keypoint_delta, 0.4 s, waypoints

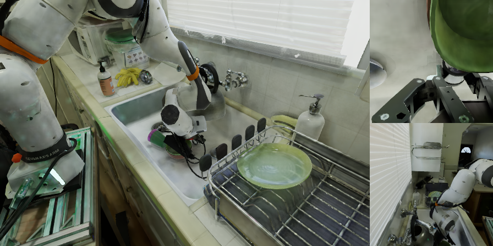R 27 655 776, 29 79 54, -74 -17 65, 35. Camera 682, -3 58 81, 100 5 0

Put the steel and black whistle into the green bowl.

R512398439443529465495544421
